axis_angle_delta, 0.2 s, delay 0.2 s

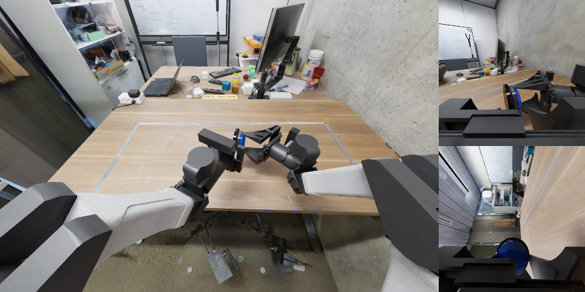R 482 -49 145, 72 70 -2, -2 -1 -100, 70. L 445 -12 146, 86 -51 -1, -51 -86 0, 64. Camera 98 28 532, 69 2 -73, 2 -100 -1

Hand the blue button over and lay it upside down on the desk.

right gripper: 5.8
left position: 1.4 -0.6 -0.1; rotation: 0.19 0.31 0.93 1.2; gripper: 6.4
